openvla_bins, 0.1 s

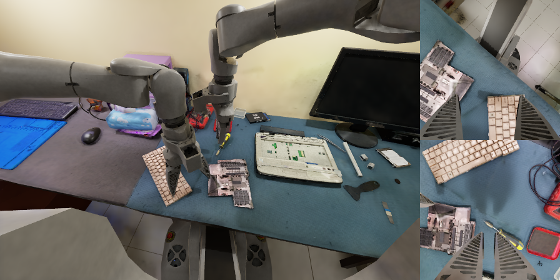R 38 -7 666, 0 70 71, -16 -70 69, 22. L -63 146 563, 10 79 60, -87 36 -34, 119. Base. Head 0 44. Camera 571, -1 -70 -72

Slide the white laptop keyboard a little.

128 128 128 128 128 128 49 128 128 128 128 128 128 253 128 129 128 128 128
